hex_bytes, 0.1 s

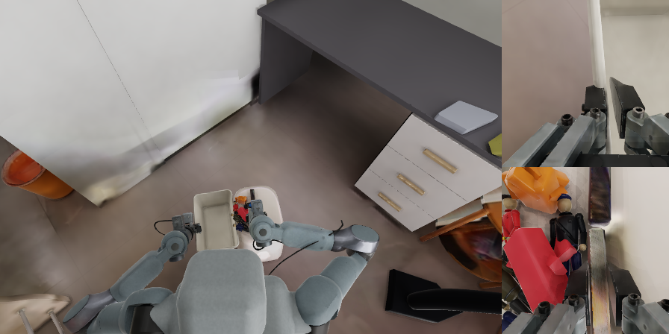R 23 1185 417, -7 86 50, 99 0 15, 15. L -245 1246 383, 10 85 52, 98 -18 10, 7. Camera 1542, 1 87 49, 100 -1 0

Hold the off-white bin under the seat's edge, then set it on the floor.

800800800800800800FFF800800800800800800FFF
